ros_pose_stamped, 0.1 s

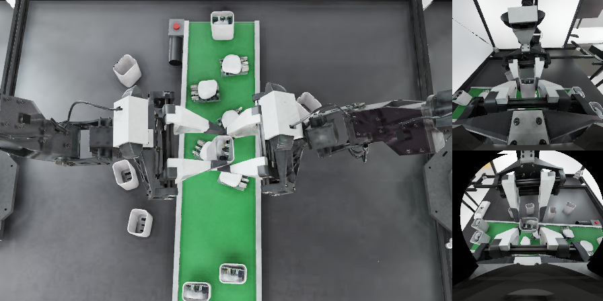R 34 -8 143, -7 88 -46, 100 8 0, 42. L 34 0 181, 7 -95 -30, -100 -6 -3, 43. Camera -155 -24 817, 28 2 -96, 0 -100 -2
right_pose: {position: {x: 0.0344, y: -0.0079, z: 0.1432}, orientation: {x: -0.581, y: -0.628, z: -0.353, w: 0.379}}
right_gripper: {position: 0.0421}
left_pose: {position: {x: 0.0338, y: -0.0002, z: 0.1810}, orientation: {x: 0.580, y: -0.560, z: 0.440, w: 0.395}}
left_gripper: {position: 0.0432}

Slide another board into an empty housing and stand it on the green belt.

right_pose: {position: {x: 0.0344, y: -0.0079, z: 0.1431}, orientation: {x: -0.582, y: -0.627, z: -0.353, w: 0.379}}
right_gripper: {position: 0.0000}
left_pose: {position: {x: 0.0320, y: 0.0238, z: 0.2003}, orientation: {x: 0.577, y: -0.562, z: 0.441, w: 0.396}}
left_gripper: {position: 0.0434}
